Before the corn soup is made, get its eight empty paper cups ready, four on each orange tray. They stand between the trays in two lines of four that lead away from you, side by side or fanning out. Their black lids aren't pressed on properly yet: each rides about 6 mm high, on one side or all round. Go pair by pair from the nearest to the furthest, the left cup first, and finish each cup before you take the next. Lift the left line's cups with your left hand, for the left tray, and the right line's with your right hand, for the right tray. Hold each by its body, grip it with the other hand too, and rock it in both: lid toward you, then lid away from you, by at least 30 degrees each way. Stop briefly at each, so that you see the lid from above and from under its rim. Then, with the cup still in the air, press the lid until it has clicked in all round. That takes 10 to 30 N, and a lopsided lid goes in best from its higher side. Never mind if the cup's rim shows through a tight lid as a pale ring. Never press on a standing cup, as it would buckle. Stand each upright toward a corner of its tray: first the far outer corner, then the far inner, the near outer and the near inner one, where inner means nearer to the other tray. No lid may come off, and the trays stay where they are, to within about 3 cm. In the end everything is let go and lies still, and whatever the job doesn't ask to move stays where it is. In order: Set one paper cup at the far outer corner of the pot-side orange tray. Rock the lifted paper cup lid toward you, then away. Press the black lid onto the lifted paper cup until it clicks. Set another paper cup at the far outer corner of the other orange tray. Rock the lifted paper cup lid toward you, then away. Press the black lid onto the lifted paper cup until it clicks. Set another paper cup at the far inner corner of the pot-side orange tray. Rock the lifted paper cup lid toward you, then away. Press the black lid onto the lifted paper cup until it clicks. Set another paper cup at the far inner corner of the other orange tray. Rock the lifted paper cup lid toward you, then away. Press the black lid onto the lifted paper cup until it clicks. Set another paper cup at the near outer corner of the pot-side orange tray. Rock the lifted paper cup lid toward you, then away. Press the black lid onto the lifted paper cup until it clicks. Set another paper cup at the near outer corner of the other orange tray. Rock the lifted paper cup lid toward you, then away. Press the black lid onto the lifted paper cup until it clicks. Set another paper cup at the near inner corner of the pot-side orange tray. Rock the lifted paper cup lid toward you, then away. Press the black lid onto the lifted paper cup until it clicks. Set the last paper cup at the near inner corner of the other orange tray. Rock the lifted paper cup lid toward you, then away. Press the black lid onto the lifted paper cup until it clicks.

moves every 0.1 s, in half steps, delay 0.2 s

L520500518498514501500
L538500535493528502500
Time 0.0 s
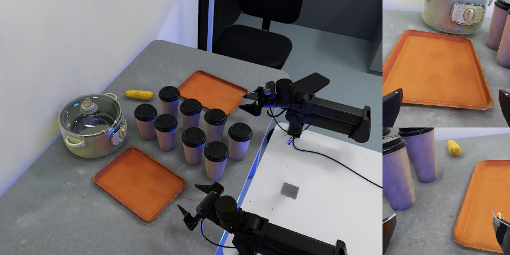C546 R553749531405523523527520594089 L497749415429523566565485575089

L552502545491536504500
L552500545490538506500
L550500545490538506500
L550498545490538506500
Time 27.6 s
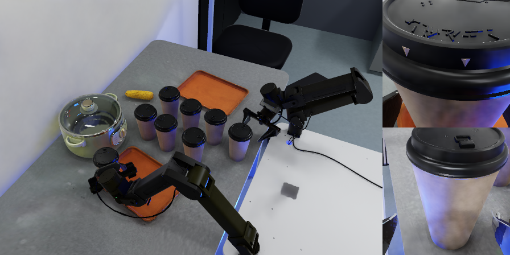C546 R556757486434535434430502571087 L424761452456535583588498547088

R456522478500506506500 L531470438
R460518481500506506500 L533466439
R470508488500506506500 L529452456
R479500492498506506500 L520434472
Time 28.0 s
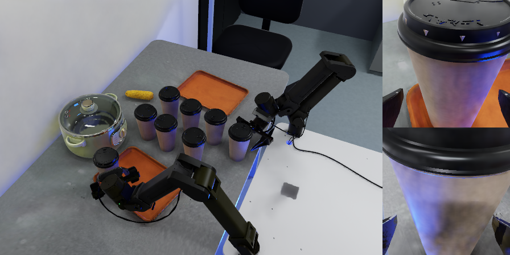C546 R550762481434536434430503572087 L428757444456535583588498548088

R485500496 L517426482
R490500499 L517428492
R493500502 L516426500
R497504503 L517426505
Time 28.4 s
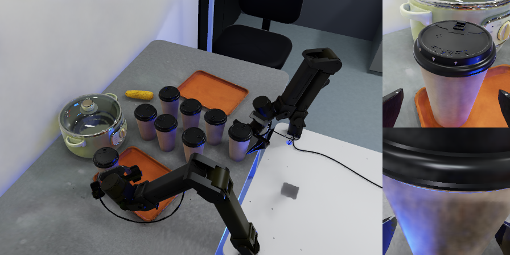C546 R546763479432534435431501572087 L431744438456535583588498547088

R499504504502502499460 L532434513
R499504504502502499460 L547442519
R499506502501502498460 L536466514
R499506502501502498460 L538476514501502498500
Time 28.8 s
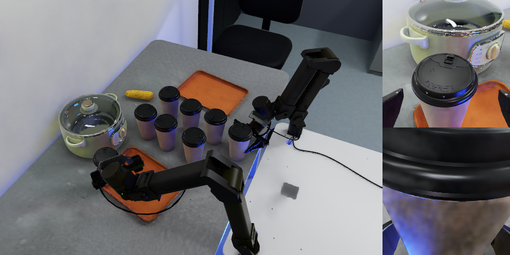C546 R546763479432534435431501573073 L435732439456534583588499547088

R501504502502502499460 L545480516499506496500
R501490502501502498460 L560470525501514498500
R502478501 L565470528501520498500
R500450500 L560478525501522498500
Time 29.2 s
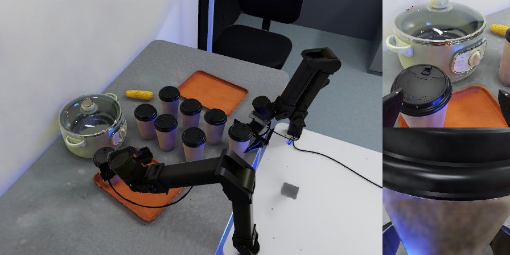C546 R546762479431534436432501573072 L443726443459534584590499544088

R501432498 L552480521501520498500
R502428499 L547480519500518500500
R504432499500498494490 L547478519500518500500
R502428499 L547476519499518502500
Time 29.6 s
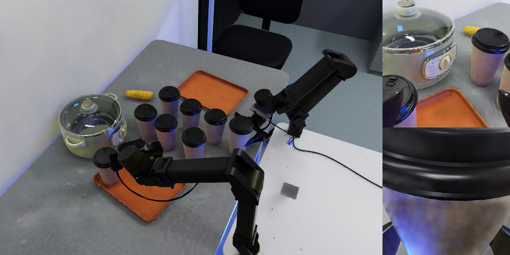C546 R545752479430532436432499574072 L453722447470535589594498533088

R502426499 L547476519500518500500
R501424498 L547476519500518500500
R499424498 L547478517502518501500
R496422499 L547478517502518501500
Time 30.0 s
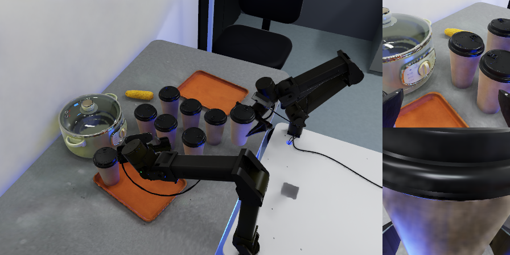C546 R545736479431534436432500573072 L461719451480535592598498522088

R481428501 L551474520502520501500
R464434503 L556472522500522500500
R469452500 L545478516500518500500
R461464500 L549478518500518500500
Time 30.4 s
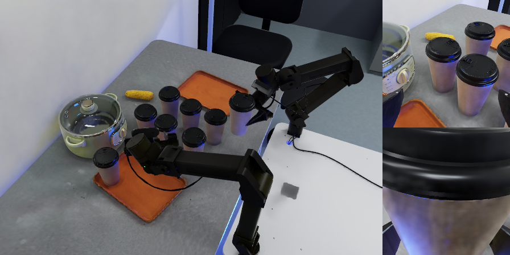C546 R543724480431535436432501574072 L468715454489535593599498512088

R448470500 L557474520500522500500
R435474503499492504490 L568466525502526501500
R433476502498484506490 L570468525502526501500
R434480501498480506490 L570470525502526501500
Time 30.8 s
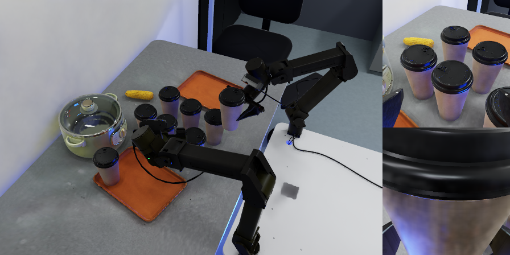C546 R534720481432537436433503574072 L477711458501535594600498500088

R434482499498478508490 L568470523500526500500
R438484498500480508490 L563470521500524500500
R449484498500484506490 L555474517501520498500
R459486499498486506490 L546482515501516498500
